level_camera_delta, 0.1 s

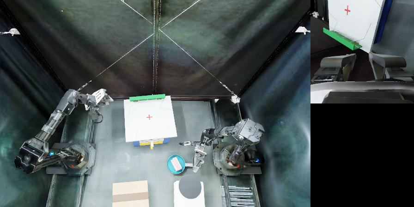R 243 1117 142, -42 21 -88, -10 -98 -19, 37. L -233 939 475, 60 77 19, -73 63 -25, 23. Camera 1238, 2 90 45, 100 -2 0

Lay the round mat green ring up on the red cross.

R504500497500499501499 L505492503502500498501
